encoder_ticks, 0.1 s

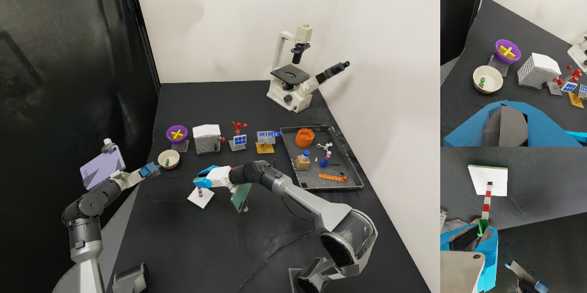R joints 40 89 -68 27 37 -82, 330 92 149, 35 62 -71, -86 51 2, 15. L joints 23 56 -61 -38 54 146, 331 259 268, 87 -16 -47, 9 -88 46, 40. Camera -112 -6 858, 66 1 -75, 1 -100 -1
2499,3061,1279,2357,2470,1118,15,2311,2682,1357,1618,2661,3704,40

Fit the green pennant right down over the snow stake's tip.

2495,3063,1279,2362,2476,1109,2,2311,2682,1357,1618,2661,3704,41
